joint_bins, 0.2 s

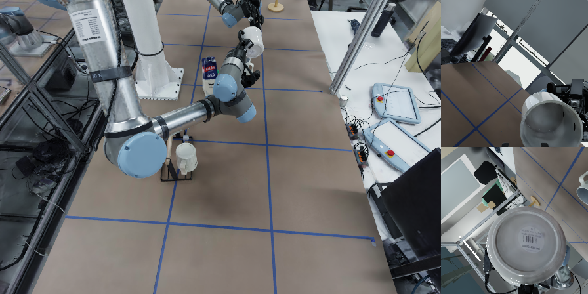R joints 48 -74 93 25 115 163, 450 -198 389, 19 98 -7, -66 7 -74, 10. L joints -43 -132 -82 -179 -117 -64, 507 -26 366, 15 -95 -29, -72 -30 62, 37. Camera 413 -1071 916, -3 57 -82, 100 6 0

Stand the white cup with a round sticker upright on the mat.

128 128 129 127 128 127 1 128 128 128 128 128 128 106
